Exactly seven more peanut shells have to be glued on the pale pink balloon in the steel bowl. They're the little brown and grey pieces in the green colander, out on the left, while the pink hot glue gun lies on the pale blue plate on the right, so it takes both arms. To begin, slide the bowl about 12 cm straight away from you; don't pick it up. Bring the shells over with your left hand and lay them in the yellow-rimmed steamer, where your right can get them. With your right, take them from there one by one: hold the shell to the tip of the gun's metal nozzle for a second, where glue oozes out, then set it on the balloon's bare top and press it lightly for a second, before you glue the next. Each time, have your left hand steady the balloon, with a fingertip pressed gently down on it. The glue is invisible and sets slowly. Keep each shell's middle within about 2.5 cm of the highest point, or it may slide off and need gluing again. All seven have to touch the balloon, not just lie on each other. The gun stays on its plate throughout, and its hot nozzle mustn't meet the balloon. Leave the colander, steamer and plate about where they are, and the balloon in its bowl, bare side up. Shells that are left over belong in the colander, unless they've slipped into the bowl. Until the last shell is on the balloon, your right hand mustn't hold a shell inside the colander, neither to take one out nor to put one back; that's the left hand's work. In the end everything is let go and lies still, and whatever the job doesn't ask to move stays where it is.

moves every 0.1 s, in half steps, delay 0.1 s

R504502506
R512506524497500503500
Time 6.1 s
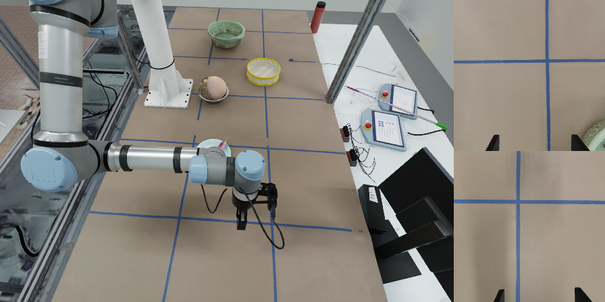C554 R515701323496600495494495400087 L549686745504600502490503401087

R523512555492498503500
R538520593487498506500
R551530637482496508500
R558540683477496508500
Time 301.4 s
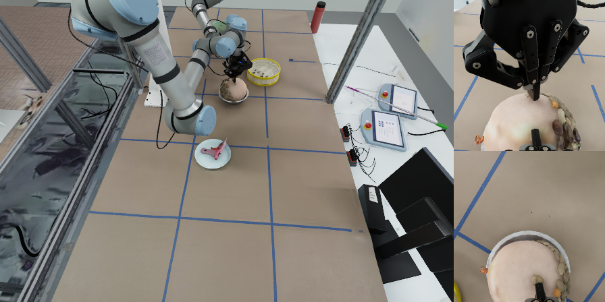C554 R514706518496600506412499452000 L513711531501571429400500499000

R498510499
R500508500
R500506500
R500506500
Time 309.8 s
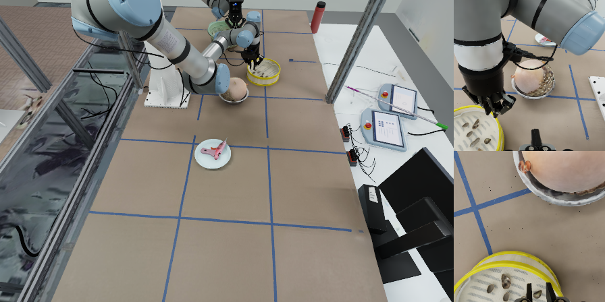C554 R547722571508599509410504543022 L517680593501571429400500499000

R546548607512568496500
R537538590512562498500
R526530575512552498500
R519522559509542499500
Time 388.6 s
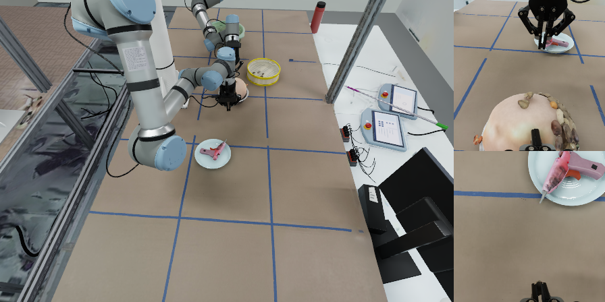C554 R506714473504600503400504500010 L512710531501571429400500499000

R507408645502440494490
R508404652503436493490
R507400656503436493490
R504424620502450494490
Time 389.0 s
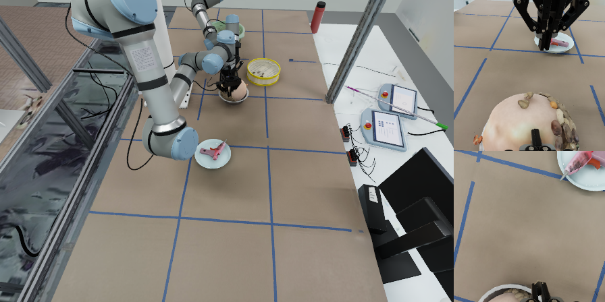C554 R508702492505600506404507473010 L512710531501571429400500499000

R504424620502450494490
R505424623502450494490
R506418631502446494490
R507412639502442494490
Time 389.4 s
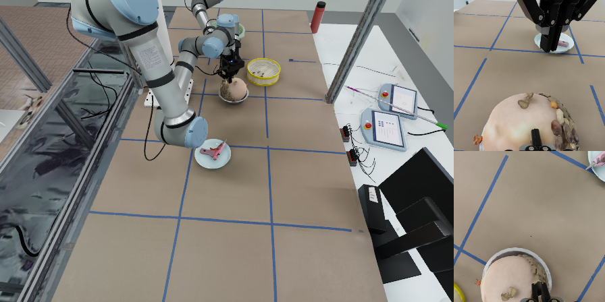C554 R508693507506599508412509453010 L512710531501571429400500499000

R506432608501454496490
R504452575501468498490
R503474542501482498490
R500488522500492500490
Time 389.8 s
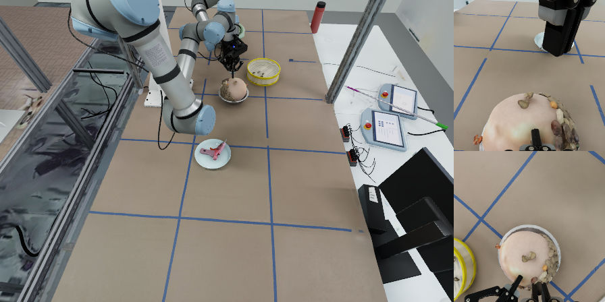C554 R509686519506599510422511439010 L512710531501571429400500499000

R498494510
R499498504
hold
hold
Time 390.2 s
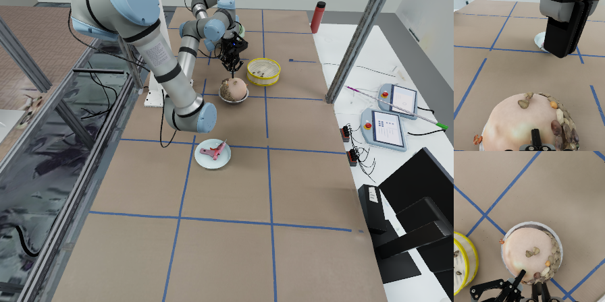C554 R509684521506599510423511437010 L512710531501571429400500499000

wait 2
R501512498
R501524498
R501536496
R503544497
R504548495501502498490
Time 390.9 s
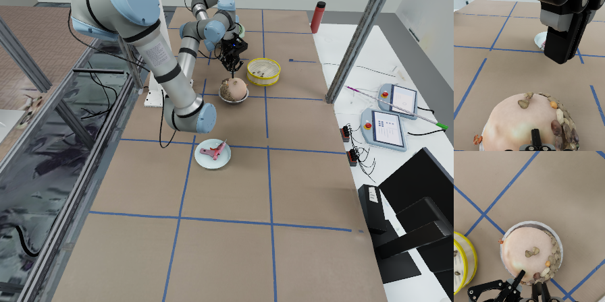C554 R509687521506599510423511437010 L512710531501571429400500499000

R504550495
R504552495
R501540496
R501540496
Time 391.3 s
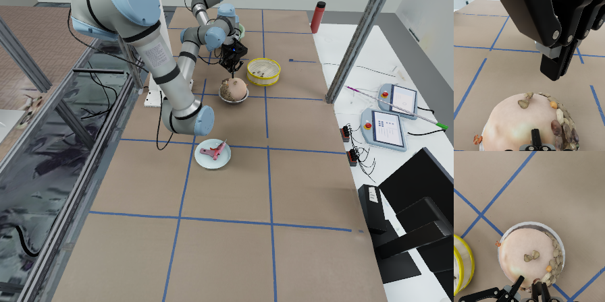C554 R509692521506599510423511437010 L512710531501571429400500499000

R501542496500502500490
R502544494
R502548494500504500490
R502550494
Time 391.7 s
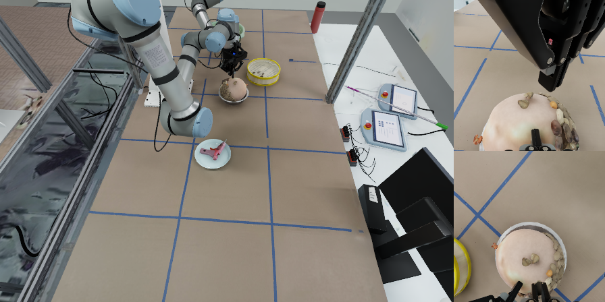C554 R509697520507599510423512438010 L512710531501571429400500499000

R502548494
R504546495
R504542495
R503538497501502498490
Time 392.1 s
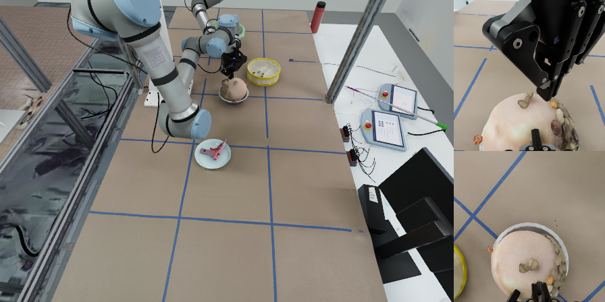C554 R509703520507599510422512439010 L512710531501571429400500499000

R503534497
R503530499
R503526499
R503522499
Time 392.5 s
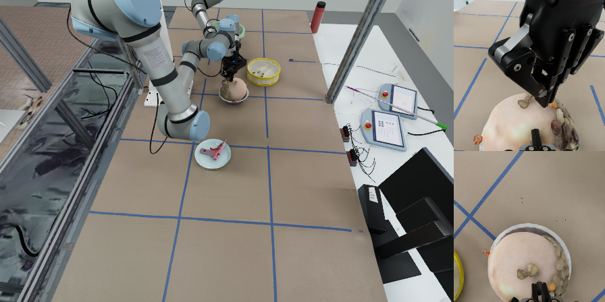C554 R510706520507599511421512439010 L512710531501571429400500499000

R503518499
R501514498
R501510498
R501506498
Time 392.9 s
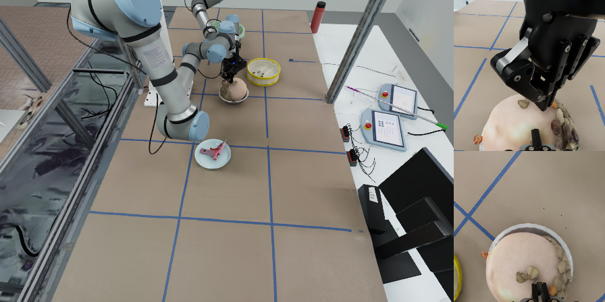C554 R510709520507599511421512439010 L512710531501571429400500499000

R501504498
hold
R501502498500500500514
R501502498500500500507
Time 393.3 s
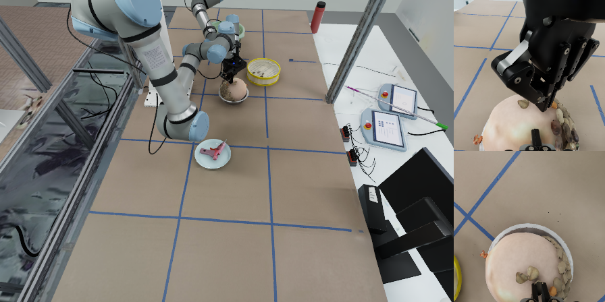C554 R510709520507599511421512439010 L512710531501571429400500499000

R501502498500500500507
R501500498500500500507
hold
hold
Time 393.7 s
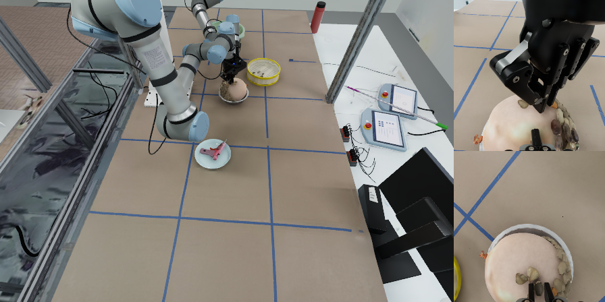C554 R510709520507599511421512439016 L512710531501571429400500499000

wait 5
R500494500
R500490500
R500488500
R500488500
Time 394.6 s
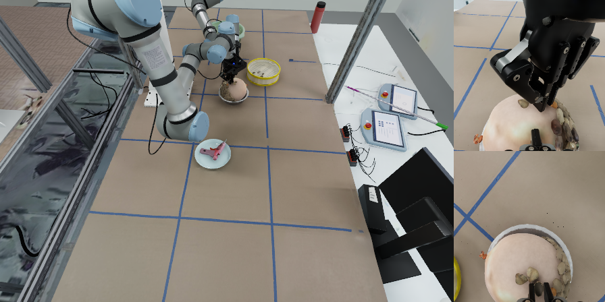C554 R510709520507599511421512439016 L512710531501571429400500499000

R499486502
R499486502
R499486502
R499490502
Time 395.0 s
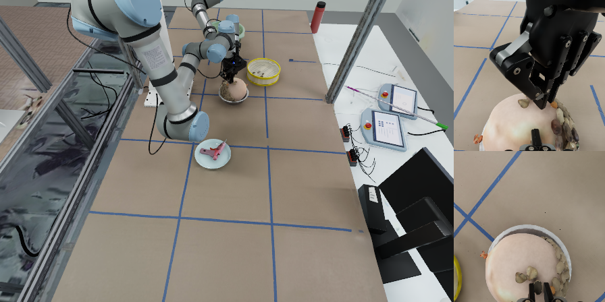C554 R510708519507599510421512439016 L512710531501571429400500499000

R501492503
R501494503
R501496503500500500483
R501498503500500500483
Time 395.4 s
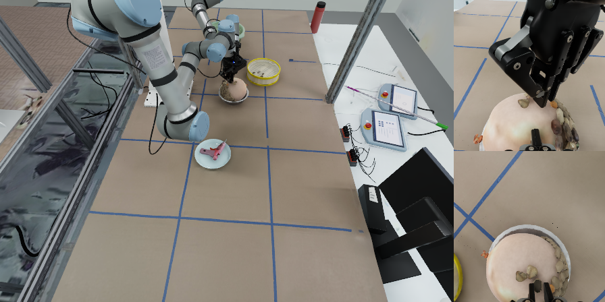C554 R510707519507599511421512439016 L512710531501571429400500499000

R499498502500500500483
hold
hold
hold
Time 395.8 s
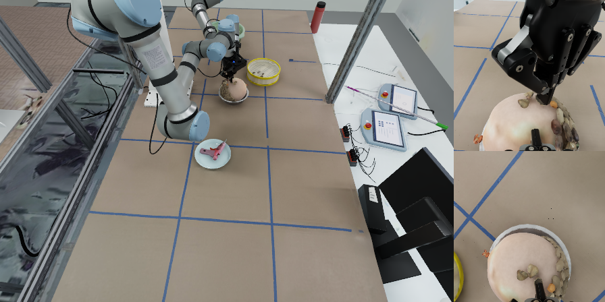C554 R510706520507599511421512439000 L512710531501571429400500499000

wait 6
R500504500
R500506500
R500508500
R500510500
R500510500
R500510500 L500502500
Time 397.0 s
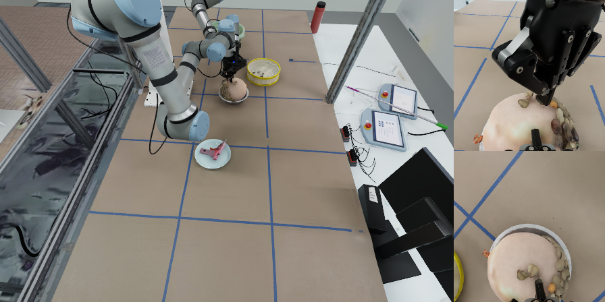C554 R510707520507599511421512439000 L512710531501571429400500499000

R500510500 L500504500
R502510501 L500504500
R502510501 L500504500
R502510501
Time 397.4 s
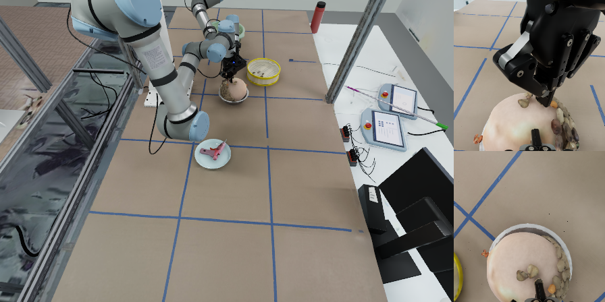C554 R510707520507599511421512439000 L512711531501571429400500499000

R500510500
R501508498
R501508498
R501508498
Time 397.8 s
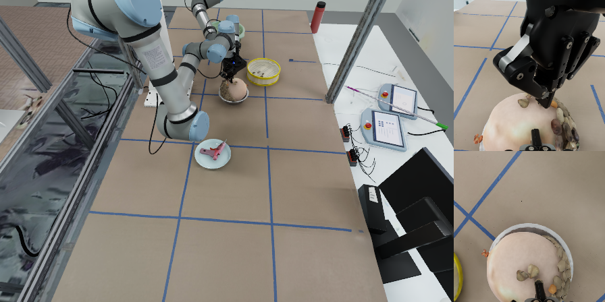C554 R510708520507599511421513439000 L513711531501571429400500499000

R501508498
R501506498
R499506497
R499504497
R499504497
R500504496
R500504496
R500504496
R501504498
R501504498
R501504498
R499504497
R499504497
R499504497
R499504497
R501504498
R500488496 L499484502
R499472493 L499468502
R498432506499516504525 L501444541
R499394519499532504525 L501424582
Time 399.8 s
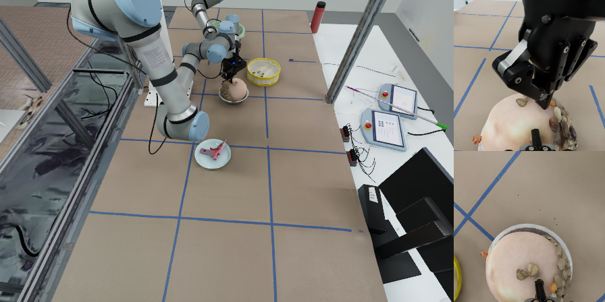C554 R509707520507599510421512440000 L512709531501571429400500499000

R502404522499532504525 L503436579
R501426518499526502525 L503452564
R503454510499516502510 L501472539
R502476505500508500500 L503484520
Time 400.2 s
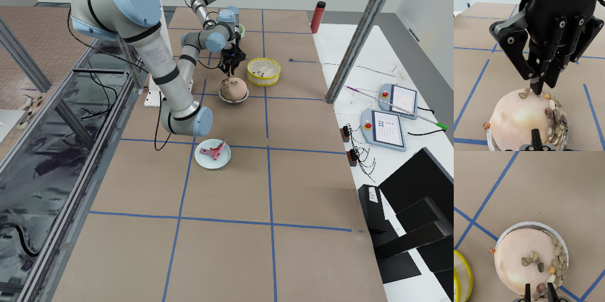C554 R509698522507599509415511449025 L512702539501571429400500499000

R503486503 L503492510
R502492501 L503496503
R502494501
hold
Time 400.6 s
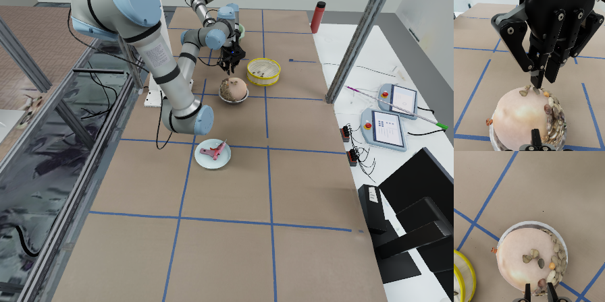C554 R509695522507599509413510451025 L512701541501571429400500499000

hold
L500502496
L500502496
hold
hold
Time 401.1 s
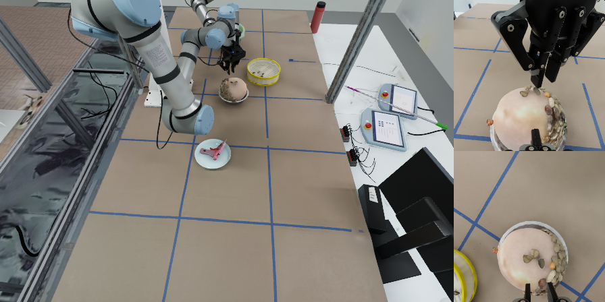C554 R509695522507599509413511451025 L512701541501571429400500499000

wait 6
L515490527
L547466592
L581430675
L603396748
L584408715
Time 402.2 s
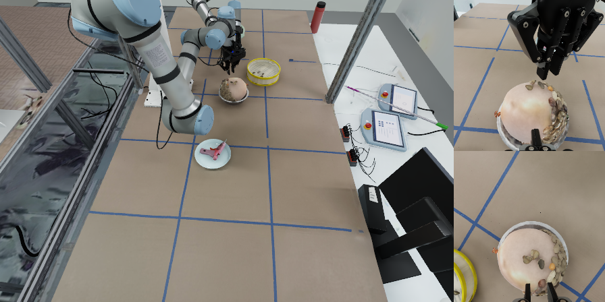C554 R509695522507599509414511451025 L517698550501571430400500499000

L570400724
L546414686
L530436635
L516456588
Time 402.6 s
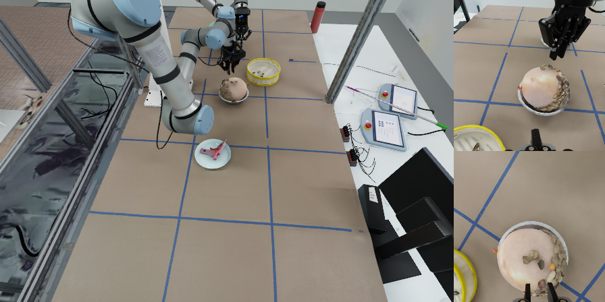C554 R510695522507599509413511451025 L526687576501571429400500499000

L509474549
L505486526
L504492512
L502496505
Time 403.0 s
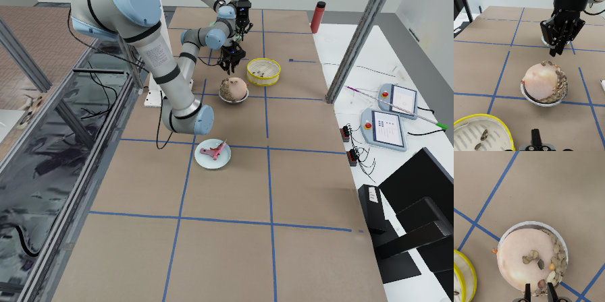C554 R509695522507599509413511451025 L527683585501571429400500499000

L503496503
hold
hold
hold
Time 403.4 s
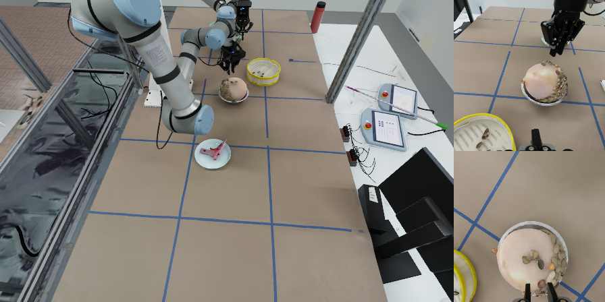C554 R509695522507599509413511451025 L528682585501571429400500499000

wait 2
R505504504502502501500
R515510517502506501500
R531522536502514501500
R550536557504524501500
R571550580504536501500
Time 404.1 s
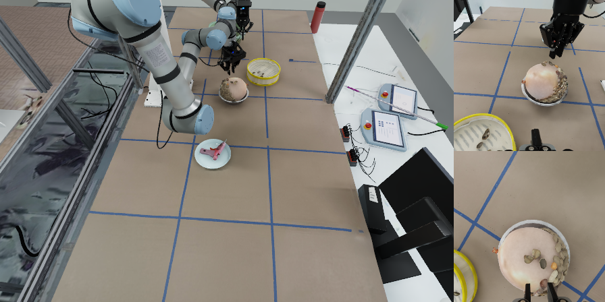C554 R511697524507599509412510453025 L528682585501571429400500499000

R591562601506546502500
R606572618506556502500
R620580630507562503500
R628584637509570504500
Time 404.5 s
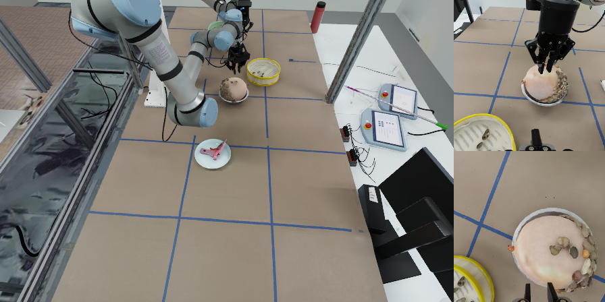C554 R522705537508599510404510472025 L528682585501571429400500499000

R635586640509574504500
R636584639511578504500
R637582632511580504500
R633576624511582504500
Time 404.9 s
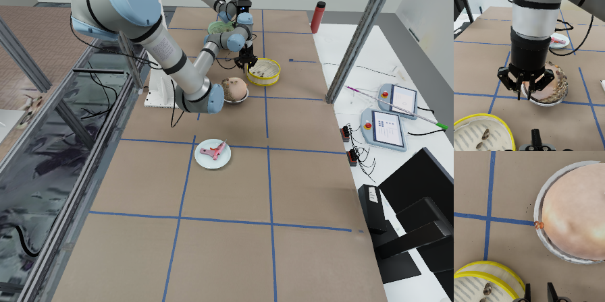C554 R537716554509599511400509503025 L528682585501571429400500499000

R627568613511582504500
R617560601511580504500
R607550588511576504500
R595540575511572504500
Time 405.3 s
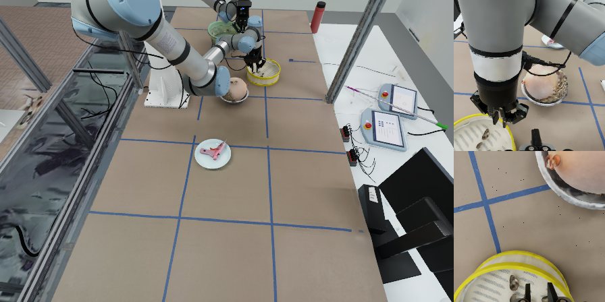C554 R550724567511599512406506533025 L528682585501571429400500499000

R583532561511566504500
R571524550511560504500
R558516538509550504500
R545510529507542503500
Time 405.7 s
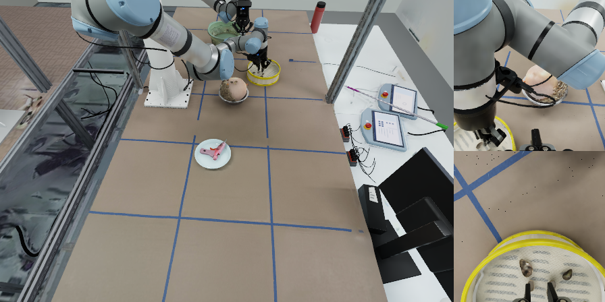C554 R560729575512598513418503558025 L528682585501571429400500499000

R533504520506530502500
R523500512504520501500
R515498506502512501500
R510496502
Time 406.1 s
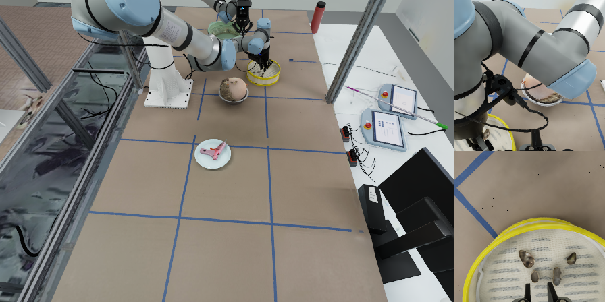C554 R564730577513598513428500569025 L528682585501571429400500499000

R508496501
R506496500
R506496500
R504496500
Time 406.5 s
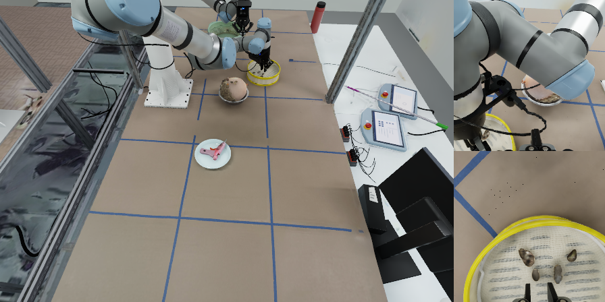C554 R565730578513598513429500570025 L528682585501571429400500499000

hold
hold
hold
hold
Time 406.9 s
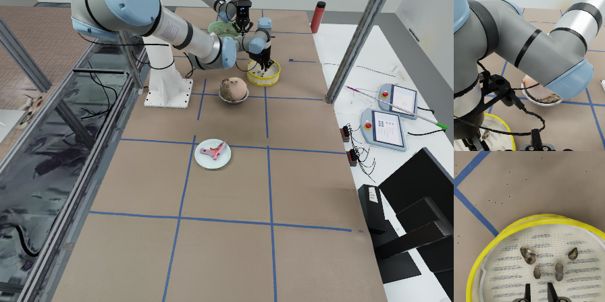C554 R565730578513598513429500570025 L528682585501571429400500499000

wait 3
R499504497
R499504497
R499504497
R499510497
R498514499
R498514499
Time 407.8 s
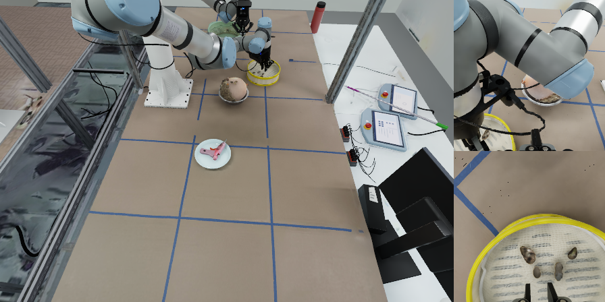C554 R565730577513598513429500570025 L528682585501571429400500499000

R497516501
R496512505
R495512507
R497508507
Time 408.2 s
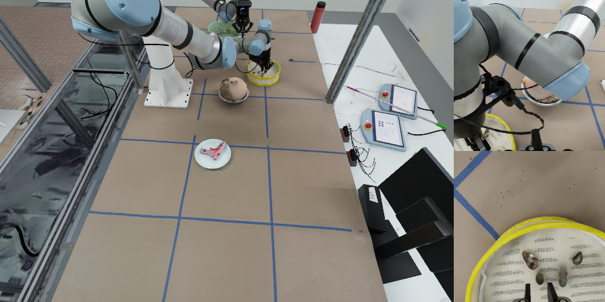C554 R565732576513598513429500570025 L528682585501571429400500499000

R497508507
R497506507
R499506508
R499506508
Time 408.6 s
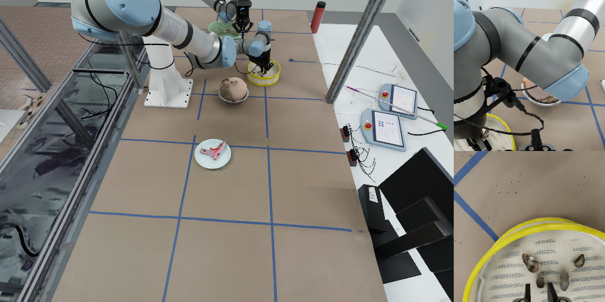C554 R565734576513598513429500570025 L528682585501571429400500499000

R499506508
R497504507
R497504507
R496502509
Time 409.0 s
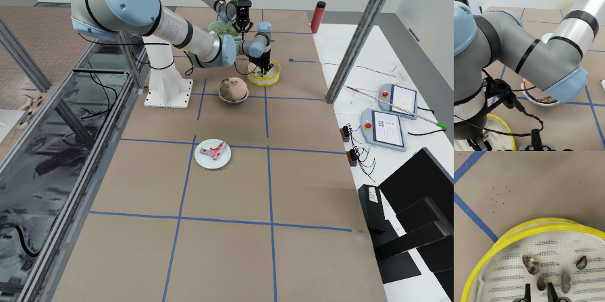C554 R565735576513598513429500570025 L528682585501571429400500499000

R496502509
R498502510
R498504510
R499502508
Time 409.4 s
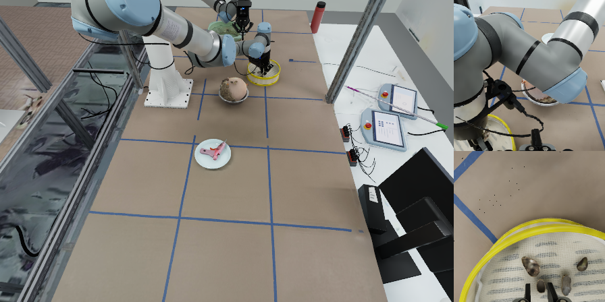C554 R565736576513598513429500570025 L528682585501571429400500499000

R499502508
R497502507
R497502507
R497502507
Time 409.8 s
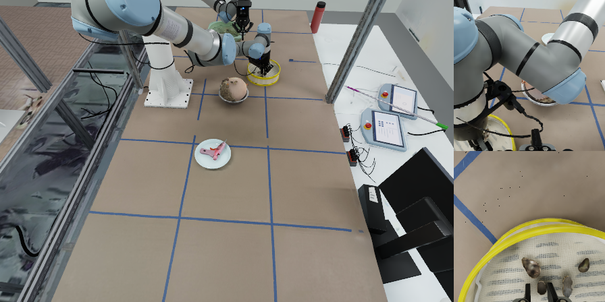C554 R565737576513598513429500570025 L528682585501571429400500499000

R498502510
R498500510
R498498510
R497498507
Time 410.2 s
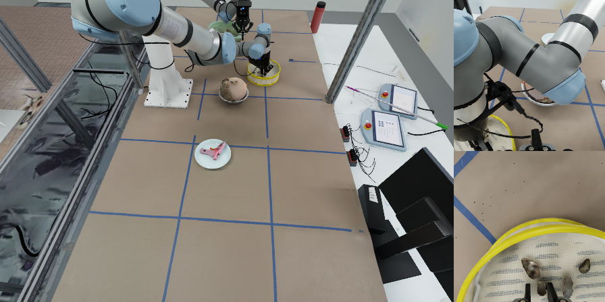C554 R565737576513598513429500570025 L528682585501571429400500499000

R497498507
R495498507
R495498507
R496498505
R496498505
R499498504
hold
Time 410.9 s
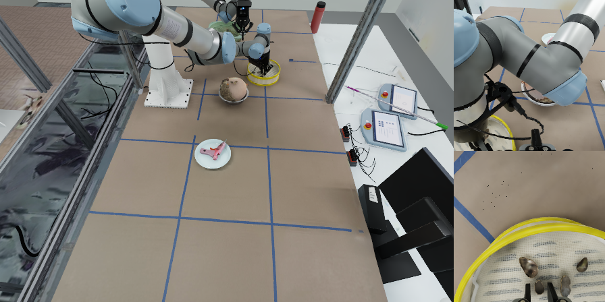C554 R565737577513598513429500570025 L528682585501571429400500499000

hold
R500502500
hold
hold
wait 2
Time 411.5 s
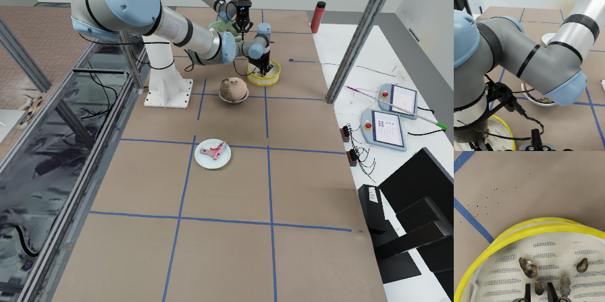C554 R565737577513598513429500570025 L528682585501571429400500499000

hold
hold
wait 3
R499500502500500500475
R499500502500500500475
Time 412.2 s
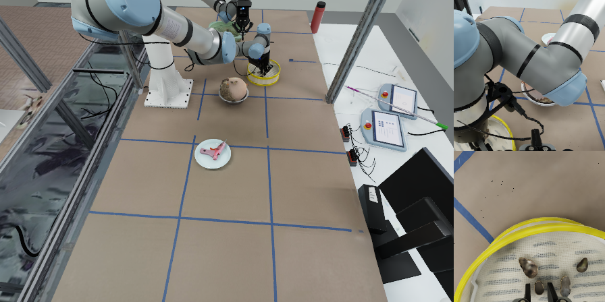C554 R565737577513598513429500570025 L528682585501571429400500499000

R499500502500500500475
hold
R500498500500500500490
R500498500500500500490
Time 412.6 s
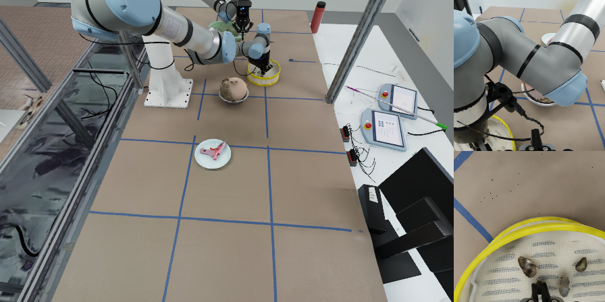C554 R565737577513598514429500570010 L528682585501571429400500499000

R500498500500500500490
hold
hold
hold
hold
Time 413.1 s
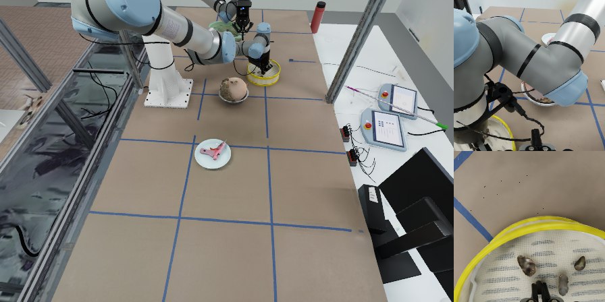C554 R565737578513598514429500570010 L528682585501571429400500499000

R501472498
R499444497
R492408477497494501490
R487382458495490502490
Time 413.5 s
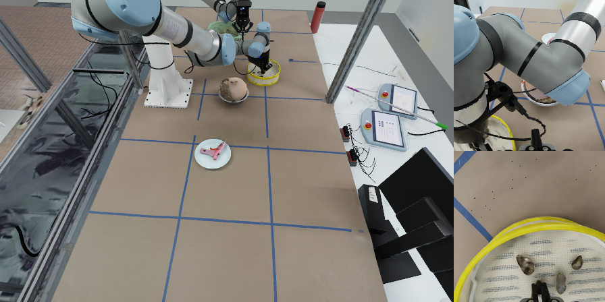C554 R564734578513598514429500570010 L528682585501571429400500499000

R473376427491482505490
R461378403488476508490
R452384384486472509490
R446390371485470511490
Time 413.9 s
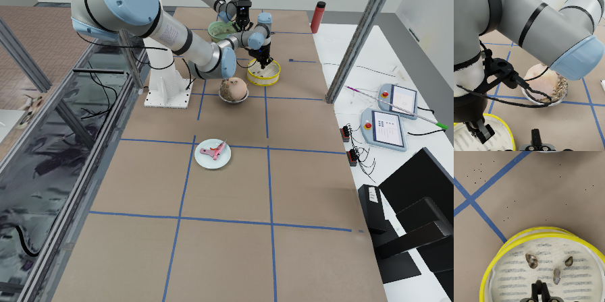C554 R561719569509599511423501564010 L528682585501571429400500499000

R444394366485470511490
R443396363485468511490
R443396363485468511490
R444398366485468511490
